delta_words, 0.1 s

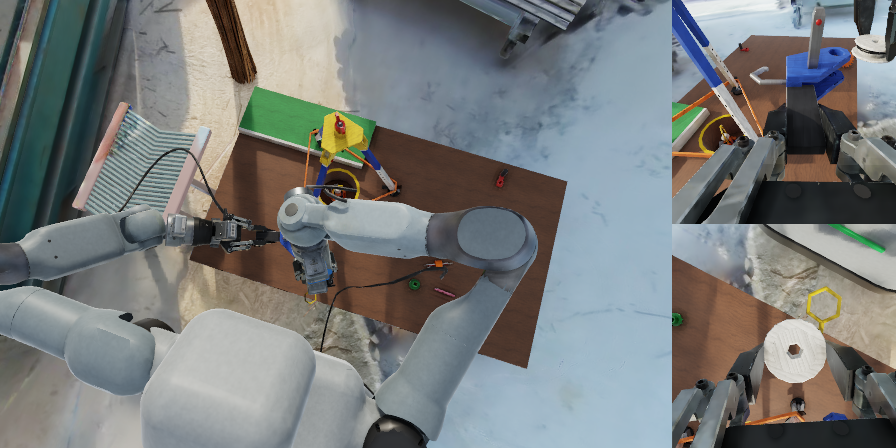R -41 1160 144, 5 97 -26, -98 0 -22, 51. L -153 1157 251, 93 37 2, -1 7 -100, 24. Camera 1541, 0 97 24, 100 0 0

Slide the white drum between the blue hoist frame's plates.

R left 2 up 2 near 1 tipaway 0 close 41 L right 16 near 3 cw 3 close 24
